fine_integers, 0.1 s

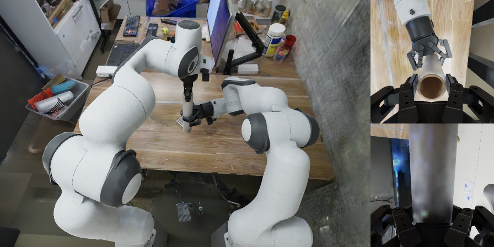R 505 61 228, -33 94 0, -94 -33 -1, 21. L 513 30 387, 0 0 -100, -100 0 0, 44. Camera -80 8 1090, 53 3 -85, 5 -100 -1
50476,6096,22781,-14579,10167,14490,2093,51313,3026,38749,-22191,22191,-30,4400

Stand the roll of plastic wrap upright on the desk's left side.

50464,6116,22783,-14586,10149,14480,40,51287,3221,38571,-22237,22221,-74,452
